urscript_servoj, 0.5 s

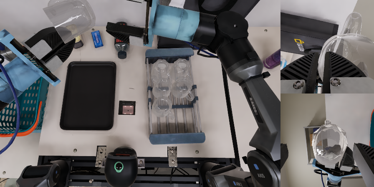R joints 16 98 -89 93 60 -2, 371 47 546, 23 97 1, -5 2 -100, 92. L joints 4 61 -48 -93 44 -2, 338 147 503, 77 -63 -7, 16 9 98, 7. Camera 108 -28 832, 28 1 -96, 1 -100 -1
servoj([0.2732, 1.7032, -1.5531, 1.6216, 1.0550, -0.0398]) # right
rq_move(5) # right
servoj([0.0784, 1.0612, -0.8460, -1.6269, 0.7707, -0.0327]) # left
rq_move(237) # left

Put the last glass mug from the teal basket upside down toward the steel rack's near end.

servoj([0.2695, 1.7083, -1.5488, 1.6283, 1.0739, -0.0359]) # right
rq_move(3) # right
servoj([0.0820, 1.0574, -0.8542, -1.6447, 0.7856, -0.0174]) # left
rq_move(255) # left
